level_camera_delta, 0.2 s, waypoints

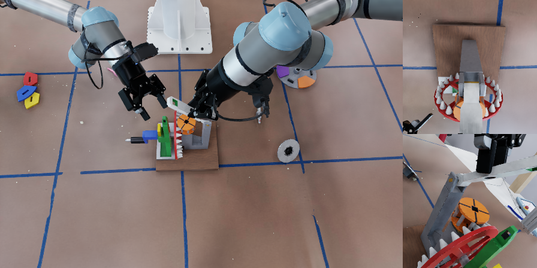R -99 657 378, 54 50 -67, -50 -45 -74, 86. L 3 562 336, -50 87 -2, 4 0 -100, 26. Camera 804, 4 90 43, 100 -4 0

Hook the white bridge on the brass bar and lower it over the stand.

R500500500501500500501 L504505500500500499474
